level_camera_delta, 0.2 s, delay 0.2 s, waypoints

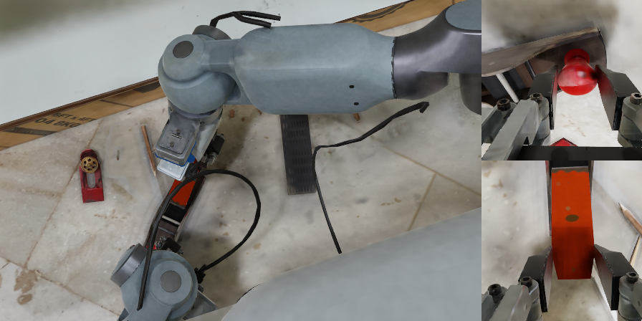R -80 1112 177, -9 97 -22, -92 0 39, 34. L -145 1158 24, -14 98 16, -63 4 -78, 30. Camera 1191, 0 99 16, 100 0 0

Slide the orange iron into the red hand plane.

R500501499500500500466 L502499501500499500470
